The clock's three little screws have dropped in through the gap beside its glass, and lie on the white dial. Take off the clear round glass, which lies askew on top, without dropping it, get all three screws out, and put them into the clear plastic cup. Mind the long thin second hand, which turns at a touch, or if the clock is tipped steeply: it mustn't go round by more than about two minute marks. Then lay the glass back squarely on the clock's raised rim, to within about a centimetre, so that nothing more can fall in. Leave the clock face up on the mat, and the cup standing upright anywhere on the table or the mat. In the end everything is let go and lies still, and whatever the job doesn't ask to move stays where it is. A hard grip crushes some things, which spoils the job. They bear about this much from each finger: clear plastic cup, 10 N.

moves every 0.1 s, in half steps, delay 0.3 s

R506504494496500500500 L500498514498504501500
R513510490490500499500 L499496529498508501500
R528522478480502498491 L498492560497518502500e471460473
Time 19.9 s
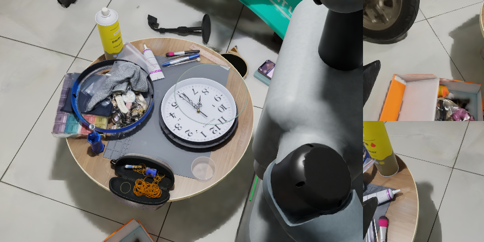C561 R500697489419558491490502600102e646656461 L454695273438556555566499575101e590665230

R540532470471502499491e523466481 L496488585495526503500e456448464
R551542461463502497485e527456476 L504490608489534502500
R560550460461502494490 L505486622489538502500
R562550459457504496486 L512484629489540502500
R562550456456504497490 L518484628490538504500e403458466
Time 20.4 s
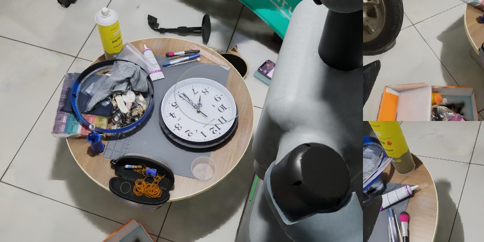C561 R506701483419556481490519598093e649654458 L453693286446557562576503565101e583659225

R562550456457504496486e511458488 L525486628489538505500e399454473
R561548458457504496490e505452497 L533492625487538501500
R564554455456502494486 L539492624487538501500
R564554455457502496490 L543494622486536504500
R562552456457502496486 L549496620486536504500
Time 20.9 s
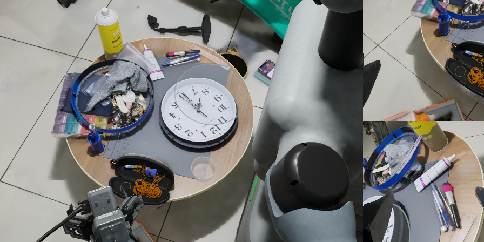C561 R520711471419546463493554584073e653648453 L457689318467562571593509535101e558651217

R562550456457504496490 L556498621485538502500
R561550455457504496486 L560502616483538503500
R563550454456502494490 L562506612483536503500
R561550455456502494486 L569512608480536503500
R558550457457502496490 L568518599476534503500
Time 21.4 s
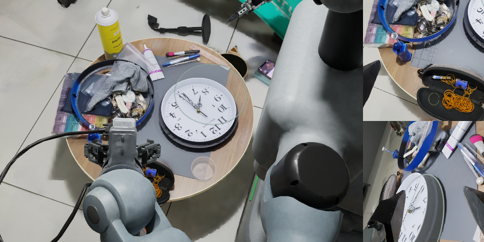C561 R535722459419531449495582558053e653645454 L469689348489571569599513502101e524644220

R560550456456502497486 L569526592474536507500e373352629
R560550456457502496490 L574530593475536506500e389366651
R548550456463502497488 L573536587475534506500
R535548457467502497492 L574538586474534507500
R506542461477502498493 L577542579474534507500e452412695
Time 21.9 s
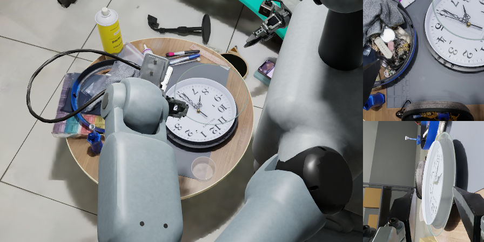C561 R550732447419511442497598522033e649649459 L488693375508582556594512468101e489619244

R487538464487502498500 L575544576476534508500e480418699
R471530469493500500500 L562548562475532509500
R466526472e489530502 L559548557475530509500
R471516480e490518506 L549542549481524507500e533460651
R482510486 L543536539484520505500e549458628
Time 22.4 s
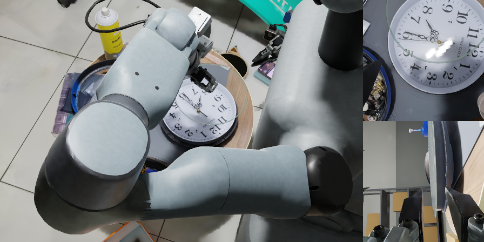C561 R553742437418500442499600501022e646660459 L509704395517593531579506439101e475597290

R490504492 L519524523488512507500
R495502496 L512516519493508504500
L504506510e521486530
L501502506e517486516
L494500501
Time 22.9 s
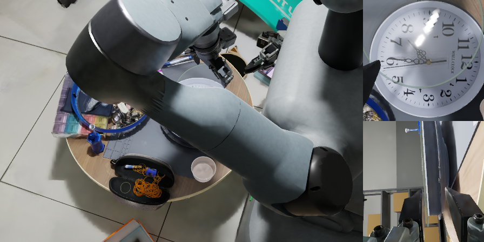C561 R548745433419499442499600500022e645665460 L520713404516598514566499425101e481589322

hold
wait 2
R497496495
R493494493
R486486485
R480482479
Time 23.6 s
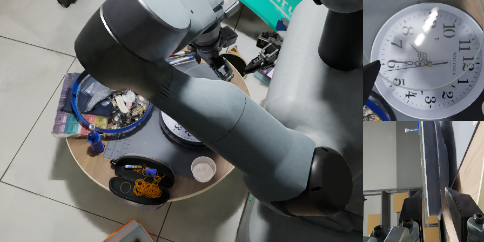C561 R548746433419499442499600500022e645665459 L521714405516598513565499424101e483588325

R477484474
R474490476
R471494480
R471494480
R478496483
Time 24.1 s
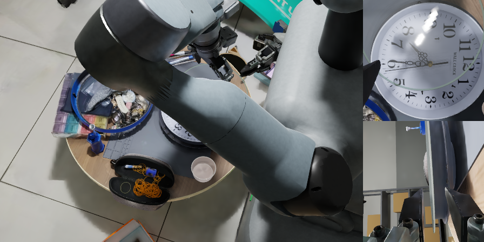C561 R544743428419500442500600500022e645664459 L520714405516598513565499424101e483588325

R484496489e493500507
R492498495500500500478e494496509
R498500497503500501478
R500500500500500500487
hold
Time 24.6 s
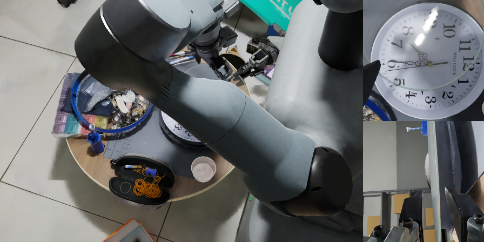C561 R539743425418499442499600500017e645665459 L520714405516598513565499424101e483588325

R498496501
R499496503
hold
hold
hold
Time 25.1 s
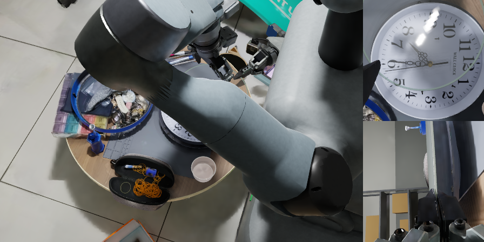C561 R539743424419500442500600500002e645665460 L520714405516598513565499424101e484588325

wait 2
R500494500 L495506496498500501495
R500488500 L489514493498500504495
R503478501 L475528487496500505482
R505472504501502502498 L467540481494500506484e505502516
R519472519503506501498 L463546478493498507473e503506520
R532472532500510500498 L457548477494498509481
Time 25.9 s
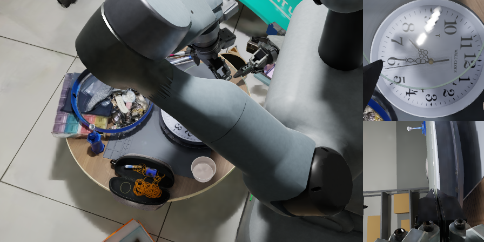C561 R539741425418499442500600499002e645663460 L519715404515598512565499424096e484588326

R550482554500514500498 L456550478494500509472
R561488568502518499498 L459550476493500507481
R571498581502520496498 L463550478493500507472
R574498581501520497498 L460550478493500507481
R568500575502520499498e531492462 L464550480494498506474
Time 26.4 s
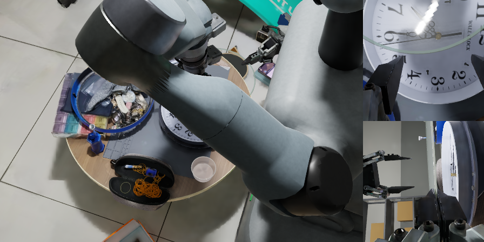C561 R546734433414498449498600499002e648655459 L509727399508599506565499424059e482591329

R560502566502518499498e530500460 L464550480494498506482
R541502547502512499498 L475546483495500503483
R527502533501506497498 L484542489497500502491
R514500515 L492530495498500501495
R506500506e507502489 L499522498
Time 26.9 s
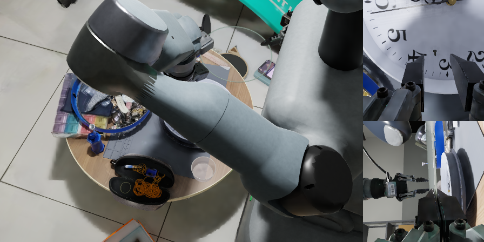C561 R561733451407499463498600500002e654651452 L499739394502600501565499424022e477600331

Re507504489 L500510500
L500504500
hold
hold
hold
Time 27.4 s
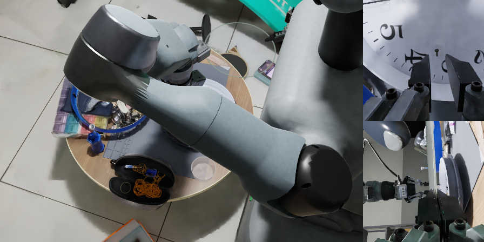C561 R564733454406499465499600500002e655651450 L498744392502600500565499424016e474605332

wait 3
L500504500
L502508499
L501508497
L501508497
L501510497
L501510497
L499508498
L500508500
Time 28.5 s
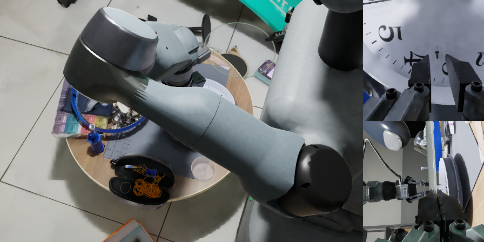C561 R564733454406500465500600500002e655651450 L498746392501600500565499424016e474607332

L500510500
L500508500
L499504498
L499502498
L499504498
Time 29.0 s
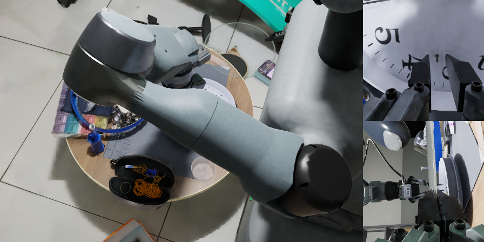C561 R564733454406500465500600500002e655651450 L498748392501600500565499424016e473609333

L499504498
L499504498
hold
L500504500
hold
L500502500
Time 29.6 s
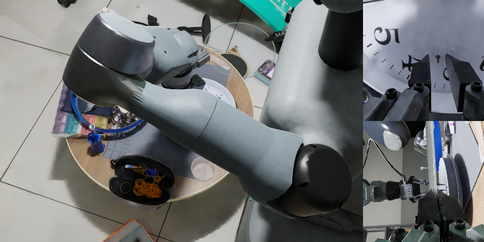C561 R564733454406500465500600500002e655651450 L498749392501600500565499424016e472609333

L500502500
L500504500
hold
L500500500
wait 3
L500500500500500500495
L500502500500500500495
L500502500500500500495
L500500500500500500495
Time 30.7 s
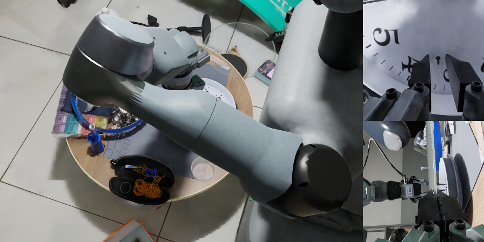C561 R564733454406500465500600500002e655651450 L498750392501600500565499424015e472610333

L500500500500500500495
L500500500500500500495
hold
hold
hold
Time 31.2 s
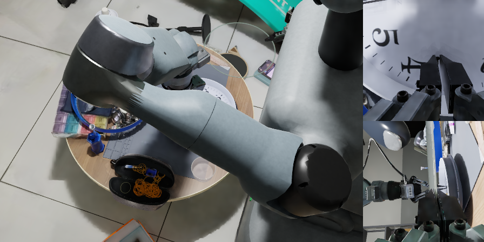C561 R564733454406500465500600500002e655651450 L498750392501600499565499424004e472610333

L500492500
L500484500500500500508
L501470494500498500500
L505460490500496500500
L519464462500484500500
L531472436500474500500e517448466
L544484404497466499500e523442465
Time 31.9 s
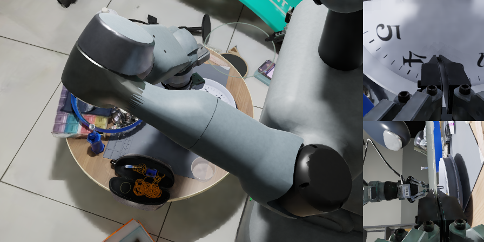C561 R564733454406500465500600500002e655651450 L498746392501600500566499425003e473607331

L544490388498460501500
L546498382498460501500
L553502385497464499500e512468462
L546510403497478499500e521464492
L531514417497488502500
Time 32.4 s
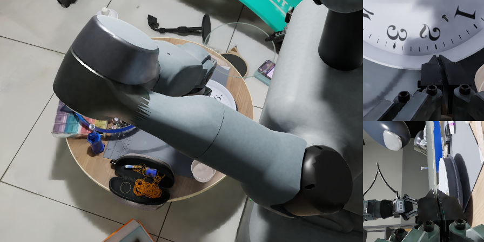C561 R564733454406500465500600500002e655651450 L505741374501600501586500449003e474598321

L523516443497494499500
L519512462
L508506483e503498505
L506502491e504494507
hold
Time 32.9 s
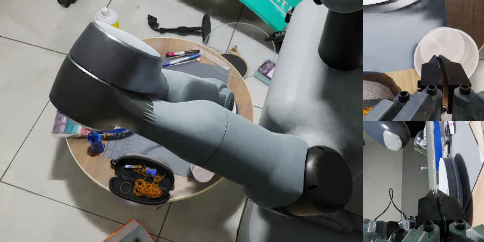C561 R564733454406500465500600500002e655651450 L513744355500600500593500464003e475595316

L503500498
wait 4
L502508499
L501516497
L501532494
L500542496
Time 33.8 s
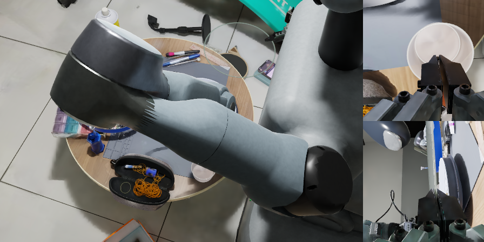C561 R564733454406500465500600500002e655651450 L514744354501600500593500464003e475596317

L501538494499500498514
L500528496499500498512e478538499
L499514498500500500509e484526493
L500506500
hold
